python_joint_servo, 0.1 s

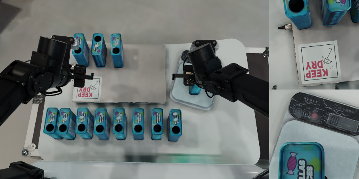R joints 29 92 51 -19 16 25, 344 -159 117, 51 0 -86, 0 -100 0, 35. L joints -18 75 51 -36 -8 -10, 312 224 180, 46 -4 -89, -10 -100 -1, 51. Camera 0 1 872, 36 5 -93, 3 -100 -4
right.servo_j([0.514, 1.612, 0.895, -0.328, 0.277, 0.444])
right.gripper.move(0.035)
left.servo_j([-0.313, 1.316, 0.899, -0.632, -0.134, -0.173])
left.gripper.move(0.051)

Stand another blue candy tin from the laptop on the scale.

right.servo_j([0.513, 1.622, 0.889, -0.321, 0.272, 0.446])
right.gripper.move(0.075)
